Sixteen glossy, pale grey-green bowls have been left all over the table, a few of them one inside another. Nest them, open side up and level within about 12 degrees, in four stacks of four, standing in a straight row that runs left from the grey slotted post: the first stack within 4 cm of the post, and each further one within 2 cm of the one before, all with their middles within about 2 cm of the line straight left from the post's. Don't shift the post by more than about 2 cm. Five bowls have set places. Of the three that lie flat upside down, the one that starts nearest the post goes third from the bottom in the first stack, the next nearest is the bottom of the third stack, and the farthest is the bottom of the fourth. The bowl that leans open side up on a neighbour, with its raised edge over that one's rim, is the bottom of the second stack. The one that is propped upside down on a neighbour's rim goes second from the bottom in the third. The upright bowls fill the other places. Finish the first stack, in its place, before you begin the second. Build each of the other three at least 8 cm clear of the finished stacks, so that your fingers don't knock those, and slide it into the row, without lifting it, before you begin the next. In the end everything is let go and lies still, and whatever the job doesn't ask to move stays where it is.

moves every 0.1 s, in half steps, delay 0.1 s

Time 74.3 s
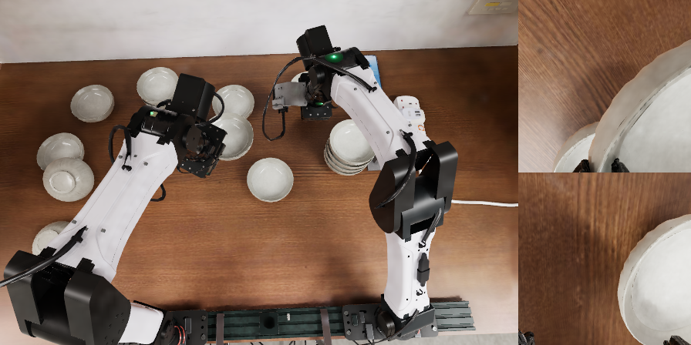C568 R531671365496595532497468595052 L482661318517595525547470583011

R513498516501512496500 L594526438506508499491
R509496506501508496500 L564516458508502497491
R507496505501506496500 L546506471508500497491
R507496503501506496500 L521490490509496496491
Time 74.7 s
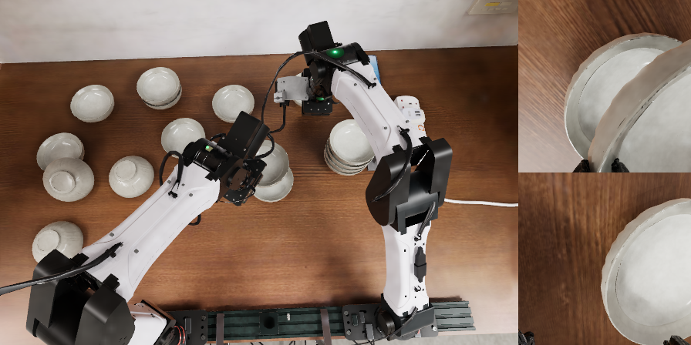C568 R532671367497595532500468595052 L496669308518596523553471580011

R507496503501504496500 L508480501509496496491
R505498503501504496500 L499478506509496496491
L499476506509496496491
L501476506508498497491
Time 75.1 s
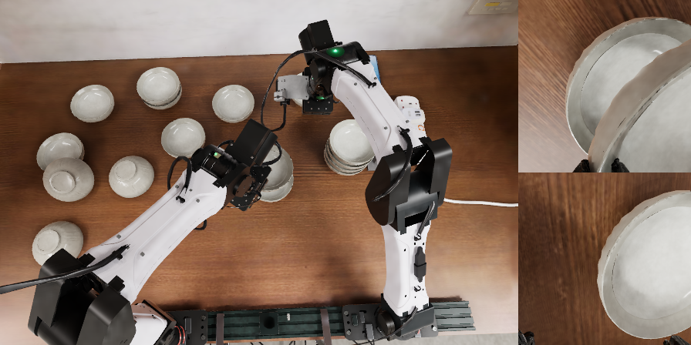C568 R533671367499594533501467594052 L497669307517596523552471580011

L501474506508498497491
L501478506508498497491
L503484504506500497491
L503490504
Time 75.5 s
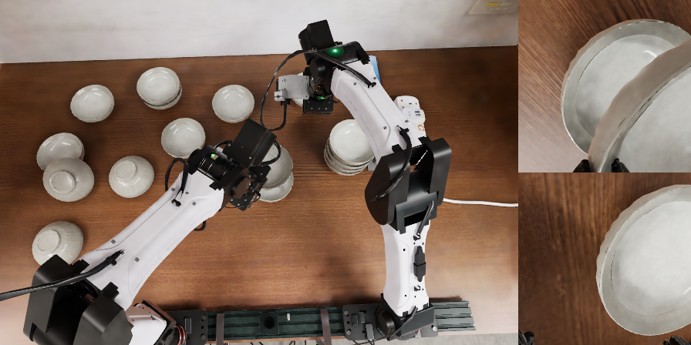C568 R533671367500594533501467594052 L497667308518595526551468580011

hold
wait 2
R501514506500500500495 L506516499500500500491
R502528514500500500495 L509534496498498500491
R504542520 L508554490494496501491
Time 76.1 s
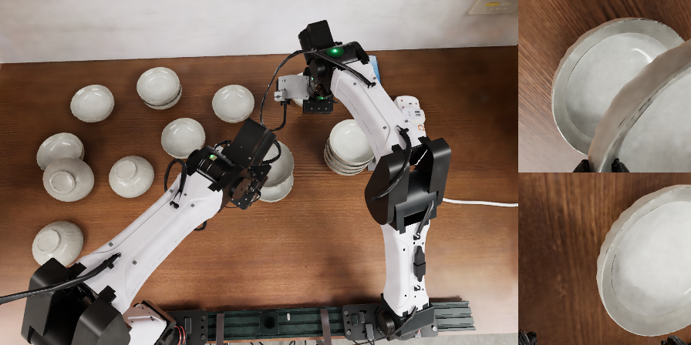C568 R533672368500595533501468595047 L498666309520593529551465579011

R505548526 L503572483491494504491
R507548527 L501578484489494506491
R509548527 L497582484487494506491
R506544523 L494570487489496506491
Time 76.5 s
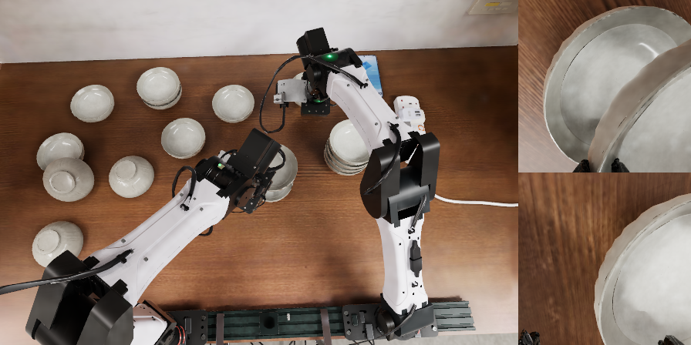C568 R533681371501595532502468595047 L500674308520594529549465580011

R502536520 L492558489491496506491
R501524514 L492544489491498506491
R500518510 L492536489491498506491
R501512506 L492532489493498505491
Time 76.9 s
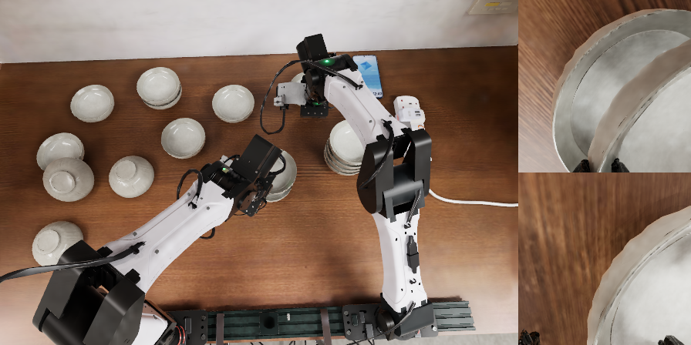C568 R533686373501594533503467594047 L500677308520594528548465581011

R503512504 L492530489493498505491
R502510502 L490530490493498505491
R502508502 L492528491493500505491
R502508502 L493524493493500505491
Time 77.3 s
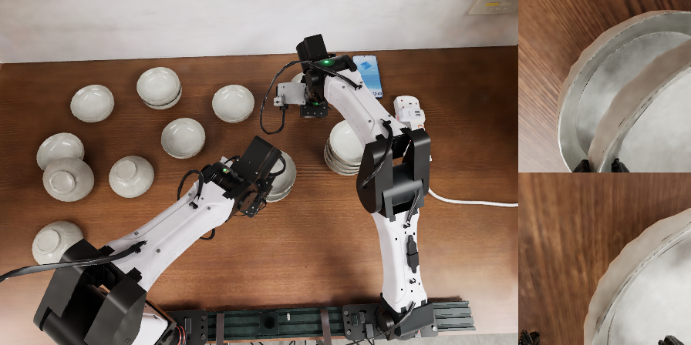C568 R533686374501594533503467594047 L500679307519594527548467581011

R502508502 L495514495
R504508497 L498506498
R501510496 L498502498
R501510494
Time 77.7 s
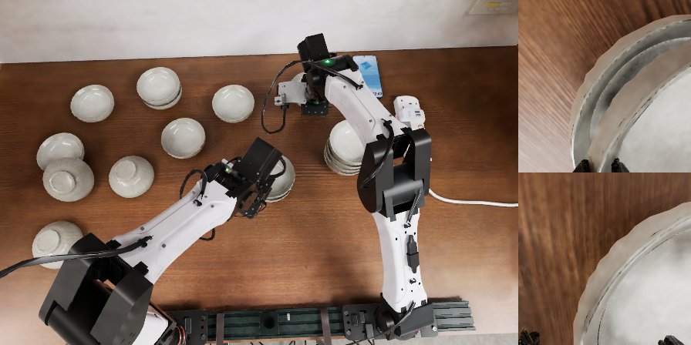C568 R534686374501594534502466594047 L499681307518595526548469582011

R499506496
hold
hold
hold
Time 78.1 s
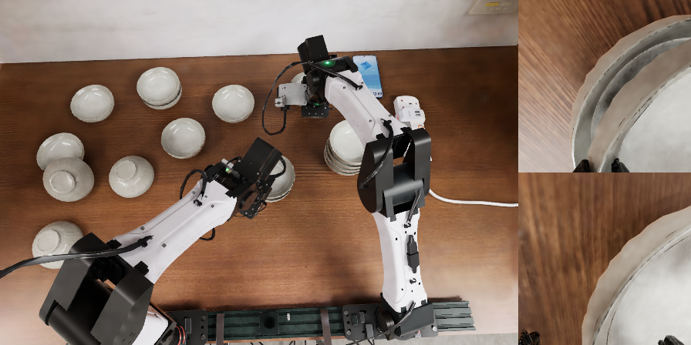C568 R534687374501594533501467594047 L499681307518595525548469582011

R498500500500500500460 L498500500500500500540
R498500500500500500460 L498500500500500500540
R498500500500500500476 L500500500500500500529
R500500500500500500491
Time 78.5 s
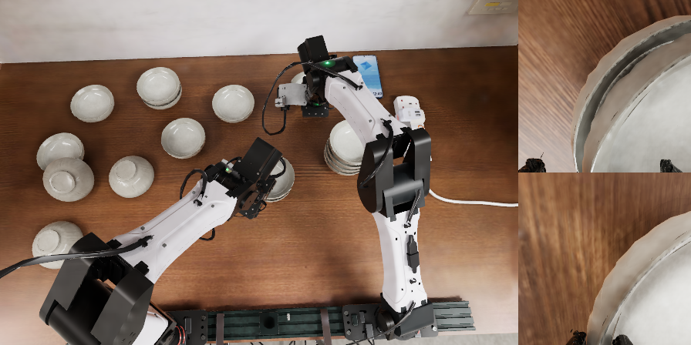C568 R534687374501594533501467594010 L499681306518595525548469582051

R500498500500500500491 L498498500
R498498500500500500492 L498496500
R500498500 L500488498
R500498500 L500480498
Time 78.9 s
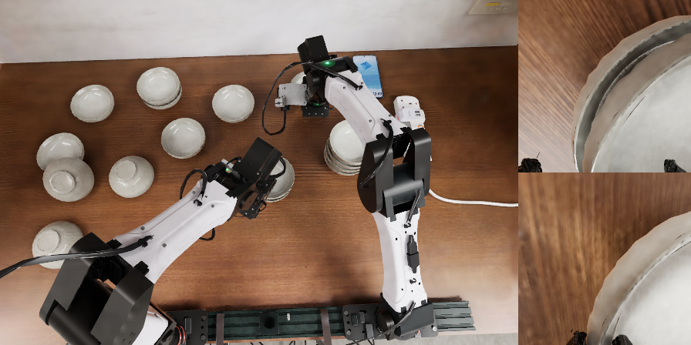C568 R534687374501594533501467594010 L499681306517595524549470582052

R498492498 L500466500
R495484495 L503452506506500497500
R489460482502494500492 L505436515509498494500
R482436467504492499492 L504422524513498492500
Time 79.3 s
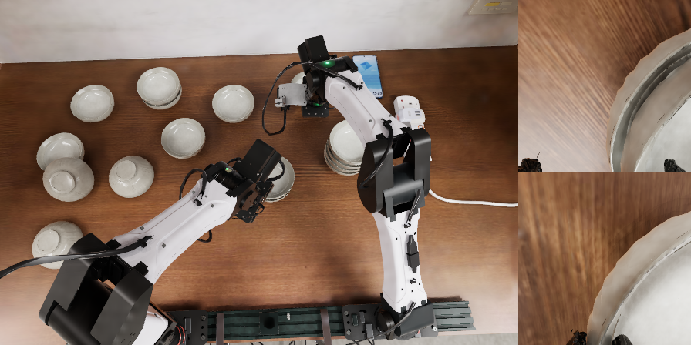C568 R534687374501594533501467594010 L497680303514597520550476583052

R472400438506484499492 L487420541513492492500
R458364416512478500492 L469424552513488492500
R448336394517468503492 L437432580515480491500
R446322382521462504492 L417438594515476491500
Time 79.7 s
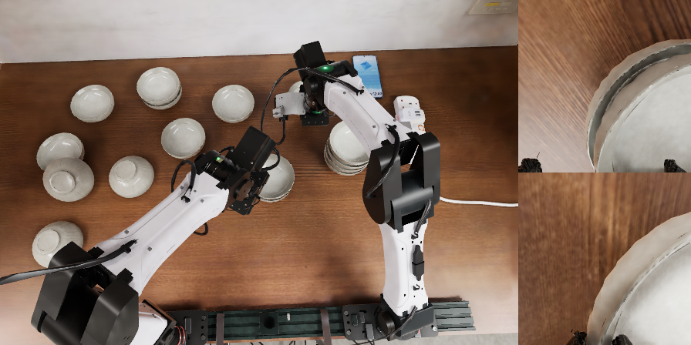C568 R530678360500595530492470595010 L492673309513596523543473586052

R453342362517456505492 L398446610515472491500
R456372347513452504492 L391458617513470494500
R458418337507446503492 L386476620509470494500
R458446335502444502492 L383488619505472495500
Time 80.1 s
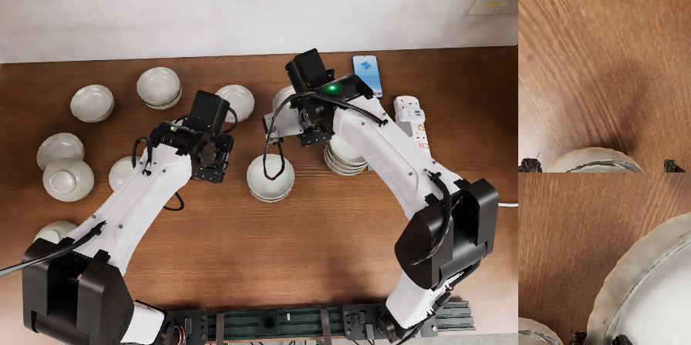C568 R522660336491594533470466589010 L472668328509594532524467591052

R463472350500446502492 L383488619507472495500
R466486370499450504492 L384486623509470496500
R474494403499462504492 L384486621509470496500
R477496429501470506492 L381486619509470496500
